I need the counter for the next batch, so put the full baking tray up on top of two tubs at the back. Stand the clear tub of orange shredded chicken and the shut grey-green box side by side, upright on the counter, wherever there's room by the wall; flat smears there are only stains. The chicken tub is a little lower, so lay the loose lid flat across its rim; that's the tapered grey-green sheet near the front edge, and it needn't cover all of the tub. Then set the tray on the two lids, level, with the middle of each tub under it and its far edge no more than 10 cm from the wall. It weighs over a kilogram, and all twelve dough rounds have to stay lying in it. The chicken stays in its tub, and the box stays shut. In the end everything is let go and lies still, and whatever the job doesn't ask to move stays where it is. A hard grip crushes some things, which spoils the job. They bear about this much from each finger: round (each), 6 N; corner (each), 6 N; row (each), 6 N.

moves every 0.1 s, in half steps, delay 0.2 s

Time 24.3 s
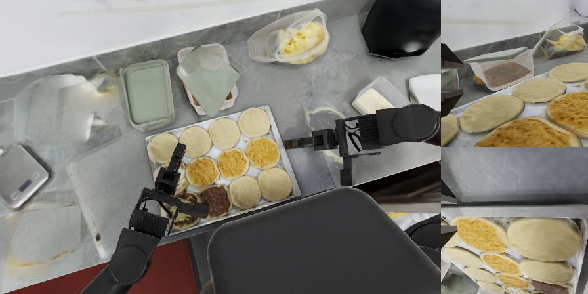C575 R551679300427568506432429479025e645585264 L467668292529530591474594477024e409621175

L418516427469560534500
L426528427467558534500
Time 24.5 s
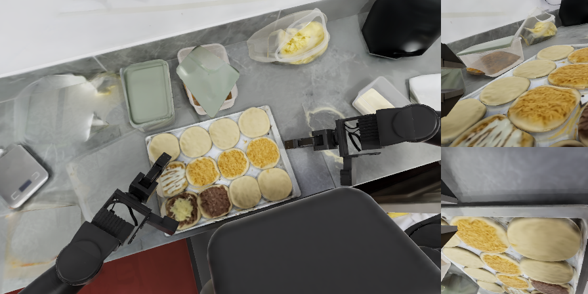C575 R551679300427568506432429479025e645585264 L458667284544542579460588475024e396595181

L449536449476546524500e500436556
L468544467484534518500e499486546
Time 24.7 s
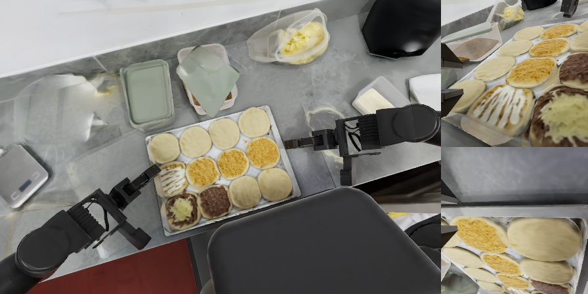C575 R551679300427568506432429479025e645585264 L451669276554557562445580475024e393577189

L496548474489518509500
L507538490495504503500
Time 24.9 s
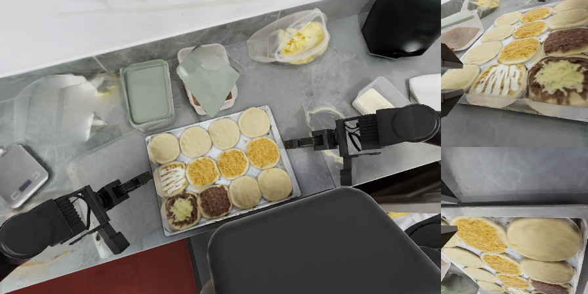C575 R551679300427568506432429479025e645585264 L446672272557565549435573480024e393572193

L507520496
L503510497
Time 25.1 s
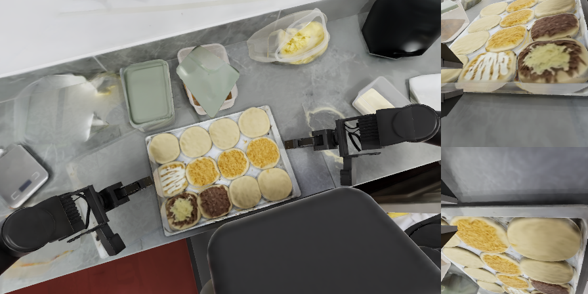C575 R551679300427568506432429479025e645585264 L446677270558568545432570481024e393573196

hold
hold
